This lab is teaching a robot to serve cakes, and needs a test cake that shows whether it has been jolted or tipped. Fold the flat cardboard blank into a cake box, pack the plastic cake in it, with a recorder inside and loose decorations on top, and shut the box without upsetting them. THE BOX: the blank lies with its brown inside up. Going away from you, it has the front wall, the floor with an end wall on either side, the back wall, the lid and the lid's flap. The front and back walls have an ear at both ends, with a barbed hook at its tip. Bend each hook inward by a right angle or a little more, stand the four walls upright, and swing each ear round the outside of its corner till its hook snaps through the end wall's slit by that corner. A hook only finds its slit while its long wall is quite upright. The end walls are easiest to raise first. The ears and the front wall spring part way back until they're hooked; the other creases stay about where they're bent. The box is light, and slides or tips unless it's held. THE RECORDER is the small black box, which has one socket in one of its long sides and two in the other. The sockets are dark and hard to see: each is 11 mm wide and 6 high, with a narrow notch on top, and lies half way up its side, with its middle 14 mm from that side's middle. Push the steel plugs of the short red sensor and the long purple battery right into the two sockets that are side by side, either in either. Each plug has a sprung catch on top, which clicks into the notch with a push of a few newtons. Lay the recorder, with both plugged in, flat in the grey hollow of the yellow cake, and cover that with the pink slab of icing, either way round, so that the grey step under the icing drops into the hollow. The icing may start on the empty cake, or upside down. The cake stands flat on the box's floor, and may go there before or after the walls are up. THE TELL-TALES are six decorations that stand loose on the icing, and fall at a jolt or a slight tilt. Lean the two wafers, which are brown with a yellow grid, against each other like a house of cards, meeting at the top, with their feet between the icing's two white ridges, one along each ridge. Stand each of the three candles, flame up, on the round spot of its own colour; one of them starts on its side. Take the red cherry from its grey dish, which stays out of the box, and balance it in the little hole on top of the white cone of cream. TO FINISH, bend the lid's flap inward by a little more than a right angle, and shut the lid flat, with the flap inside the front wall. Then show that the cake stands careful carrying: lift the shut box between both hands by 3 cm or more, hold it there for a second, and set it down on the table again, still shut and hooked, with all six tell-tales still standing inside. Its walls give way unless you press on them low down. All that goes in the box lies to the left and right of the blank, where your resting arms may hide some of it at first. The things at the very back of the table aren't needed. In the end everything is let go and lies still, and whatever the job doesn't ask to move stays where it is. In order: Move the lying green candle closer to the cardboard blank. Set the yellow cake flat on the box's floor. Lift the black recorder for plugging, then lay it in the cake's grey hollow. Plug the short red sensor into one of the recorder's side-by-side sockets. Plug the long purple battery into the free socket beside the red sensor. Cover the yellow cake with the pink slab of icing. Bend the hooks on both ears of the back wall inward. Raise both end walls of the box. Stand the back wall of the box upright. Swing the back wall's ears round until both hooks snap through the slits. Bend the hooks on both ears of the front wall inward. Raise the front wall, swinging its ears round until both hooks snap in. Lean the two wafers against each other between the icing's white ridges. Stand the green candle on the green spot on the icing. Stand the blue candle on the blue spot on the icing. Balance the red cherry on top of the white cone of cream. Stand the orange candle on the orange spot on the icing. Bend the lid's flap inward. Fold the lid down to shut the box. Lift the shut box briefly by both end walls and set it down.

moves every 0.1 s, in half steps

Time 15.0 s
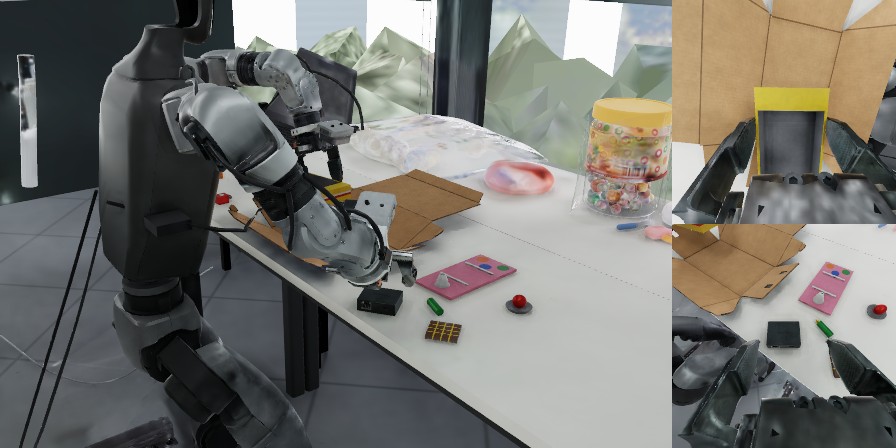C522 R520609463527560575594499467074e479546424 L500605537522594472426497433070e453555567

R488510492 L557538399504530498490
R490508493 L554534413505524496490
R490508493 L536534454504512498490
R492506494 L522532481501504496490
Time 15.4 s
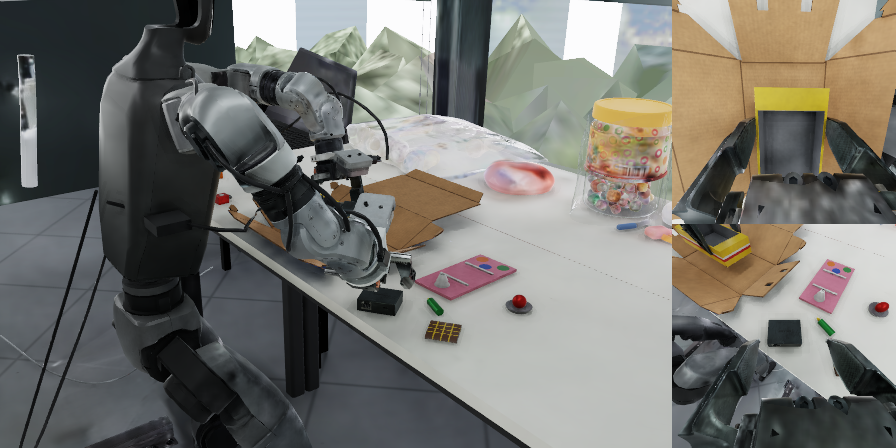C522 R519609462527561575594499467074e479546424 L507613523517594471417498444070e464559556

R493504495 L512518501
R497502498 L508506496
L509496494
L508496496
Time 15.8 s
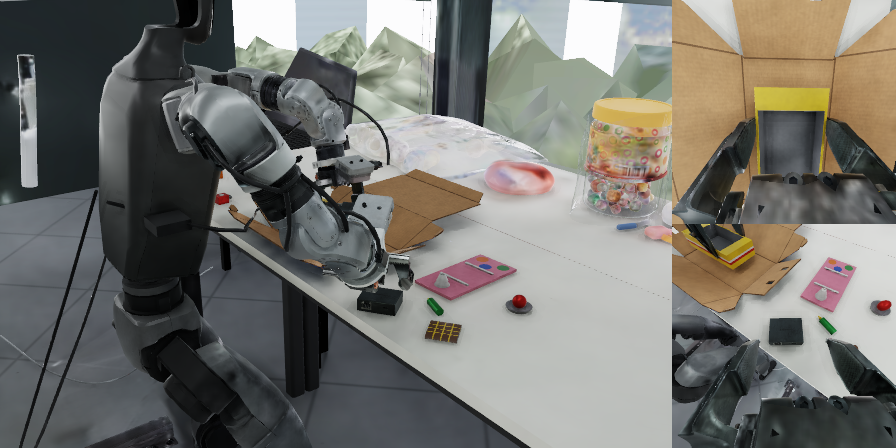C522 R519609462526561575594500467074e478546424 L507615524518594471418498443070e464560556

L506496495
L506496495
L506496495
L503496495
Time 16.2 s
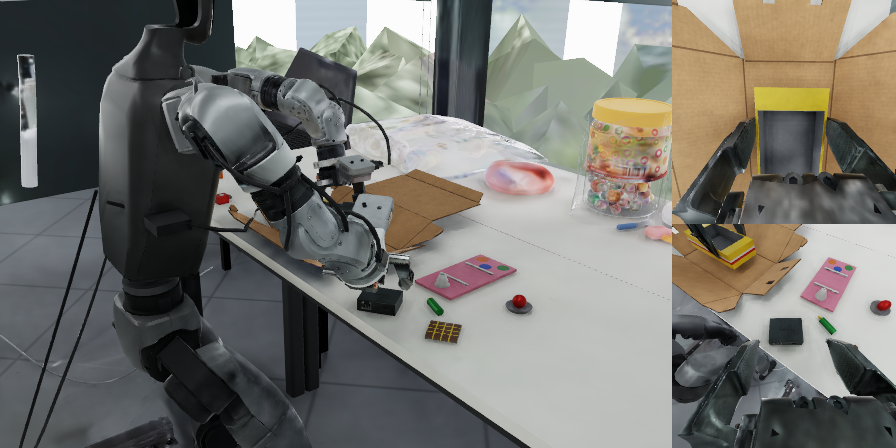C522 R519609462526561575594500467074e478546424 L508614524519594471417499444070e464560556

L501498498
hold
hold
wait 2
L501508498
